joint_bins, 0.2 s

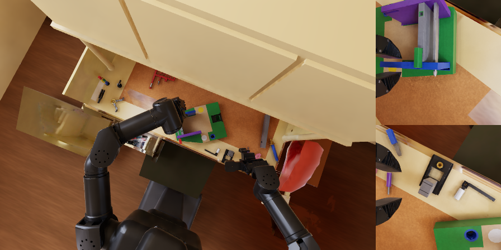R joints 49 -134 -33 -110 -25 17 47, 481 -252 92, 17 4 -99, 87 46 17, 43. L joints -109 23 -107 -68 -103 -67 31, 577 129 135, 15 -22 -96, 81 59 -1, 23. Camera 413 46 1126, 11 4 -99, 38 -93 0

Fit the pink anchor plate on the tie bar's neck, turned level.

127 130 133 134 138 114 131 120 128 128 128 128 128 128 128 63
